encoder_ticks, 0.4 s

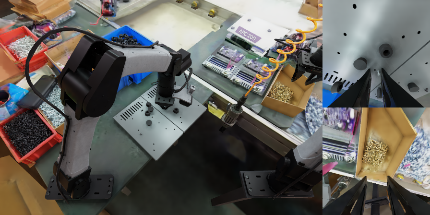R joints -25 113 99 -77 0 -2, 335 -464 128, -1 1 -100, -38 -92 -1, 44. L joints -42 123 91 -58 0 57, 299 37 29, 1 0 -100, -99 17 -1, 24. Camera -91 62 614, 54 -1 -84, -2 -100 0
1767,3331,3172,1170,2043,2022,44,1566,3443,3082,1392,2044,2699,24

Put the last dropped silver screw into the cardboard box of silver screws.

1767,3331,3172,1170,2043,2022,45,1566,3438,3075,1384,2044,2701,0
